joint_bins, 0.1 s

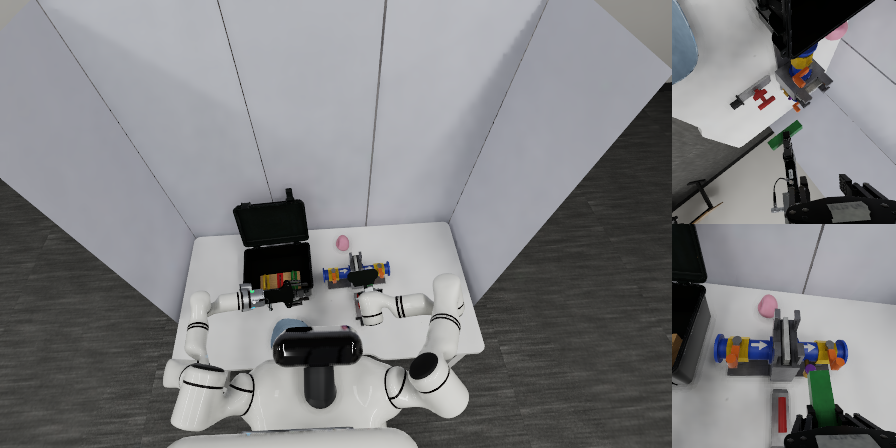R joints 53 90 -157 -105 25 81 91, 380 -169 171, 53 -10 -84, 6 -99 15, 25. L joints -21 -106 84 59 75 82 -222, 349 68 270, 21 -94 -25, 82 3 58, 43. Camera -125 -44 1376, 56 -1 -83, -4 -100 -2

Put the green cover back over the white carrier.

132 132 133 140 129 125 119 0 128 128 128 128 128 128 128 181
